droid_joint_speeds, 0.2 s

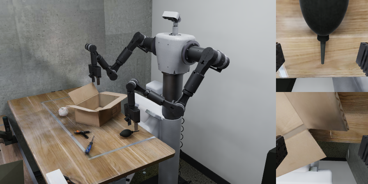R joints -57 71 96 -110 22 145 0, 472 -420 219, -3 0 -100, 4 -100 0, 80. L joints -115 -101 134 -91 -13 119 -48, 487 166 69, -5 0 -100, -4 -100 0, 80. Camera 1328 1480 881, -52 -78 -34, -83 56 0

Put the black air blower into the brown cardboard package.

[0.00, 0.00, 0.00, 0.00, 0.00, 0.00, 0.00, 0.00, 0.04, 0.03, 0.04, 0.00, 0.00, -0.06, -0.02, 0.00]
